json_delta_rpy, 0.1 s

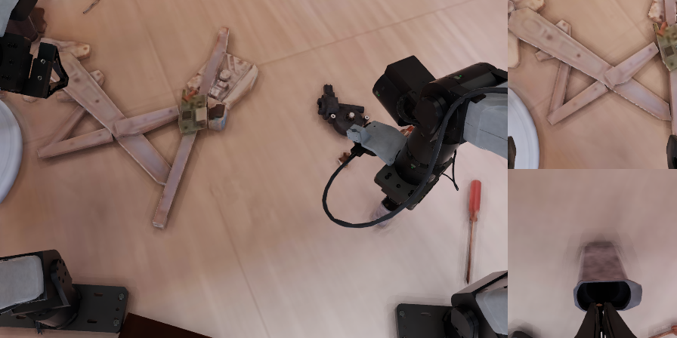R 185 -205 95, -2 0 -100, 75 -66 -1, 6. L 269 339 249, 48 -9 -87, -18 -98 0, 97. Camera -115 6 709, 48 2 -88, 6 -100 0

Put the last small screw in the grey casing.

{"right": {"position": {"x": 0.4, "y": 0.3, "z": -0.9}, "grip": 0.00}, "left": {"grip": 1.00}}
